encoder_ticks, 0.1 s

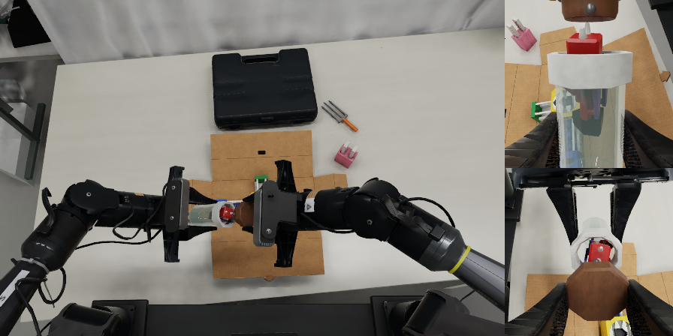R joints 45 73 -56 33 40 -63, 170 10 267, 17 71 -68, 98 -4 20, 41. L joints -13 70 -36 -61 58 118, 185 90 211, 11 -77 -63, -98 3 -20, 40. Camera -2 1 868, 39 1 -92, -1 -100 -2
2558,2879,1412,2426,2500,1336,41,1904,2843,1639,1355,2706,3391,40

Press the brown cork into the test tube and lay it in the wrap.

2573,2906,1402,2452,2472,1320,0,1904,2843,1639,1355,2706,3391,0
